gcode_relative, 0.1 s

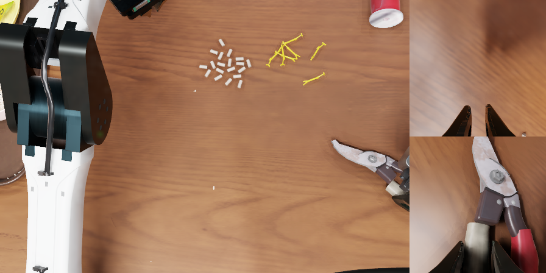R 241 -176 14, 38 58 -72, 82 -57 -3, 20. L 513 191 59, 8 0 -100, 62 -78 5, 10. Camera -8 -1 868, 36 11 -93, 6 -99 -10

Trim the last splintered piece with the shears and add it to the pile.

T1 G91 G1 X0.0 Y0.0 Z0.0 A0.0 B0.0 C0.0 S0.0
T2 G91 G1 X0.5 Y4.1 Z0.2 A0.0 B-0.1 C0.4 S10.1
